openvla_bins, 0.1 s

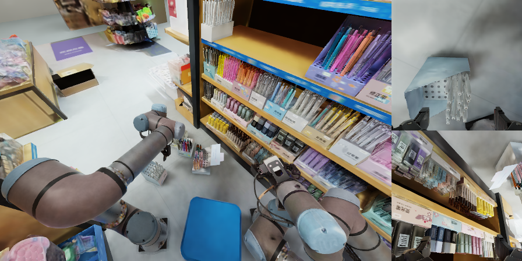R 286 120 605, 6 -33 94, -100 3 7, 88. L -223 164 884, -13 91 40, 93 25 -27, 87. Camera 966, -3 -65 -76

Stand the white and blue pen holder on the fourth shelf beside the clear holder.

128 128 128 128 128 128 255 128 128 128 128 127 128 255
